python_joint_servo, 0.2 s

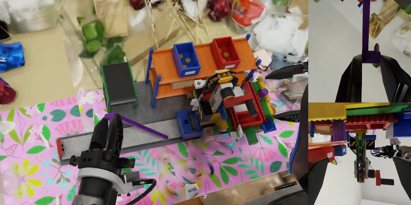R joints -57 -68 114 33 -84 59 -65, 241 -173 138, 24 90 -36, -97 26 0, 80. L joints -18 79 -77 -25 88 61 12, 251 145 170, 91 -42 -4, 30 71 -63, 21. Camera 20 194 715, 40 -21 -89, -28 -95 10
right.servo_j([-0.999, -1.195, 1.991, 0.584, -1.458, 1.031, -1.137])
right.gripper.move(0.080)
left.servo_j([-0.310, 1.384, -1.352, -0.433, 1.538, 1.058, 0.201])
left.gripper.move(0.021)

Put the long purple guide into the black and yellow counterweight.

right.gripper.move(0.081)
left.servo_j([-0.379, 1.371, -1.339, -0.314, 1.557, 0.990, 0.351])
left.gripper.move(0.010)
